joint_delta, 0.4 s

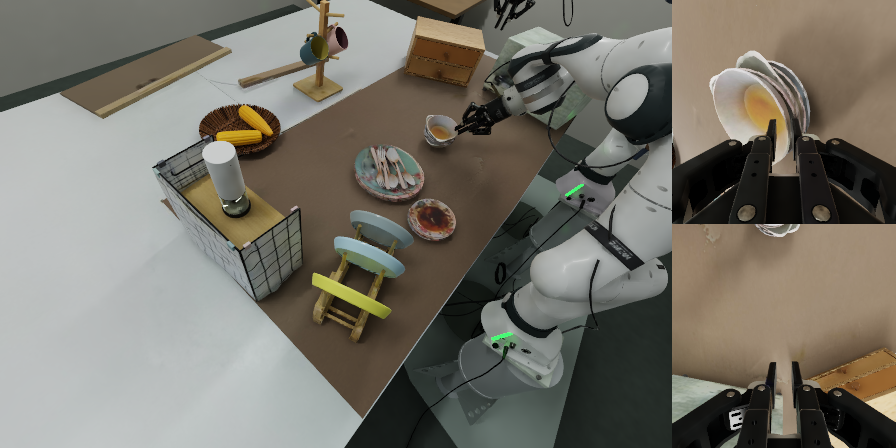R joints 23 6 -15 -84 2 88 -85, 568 -275 348, 0 0 -100, 100 7 0, 17. L joints -48 16 -7 -115 51 129 -17, 475 -41 90, 56 21 -80, -75 -29 -60, 17. Camera 263 988 723, 31 -50 -81, -74 -66 11

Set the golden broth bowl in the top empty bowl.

R500500500500500500500499 L497461476510465448532499
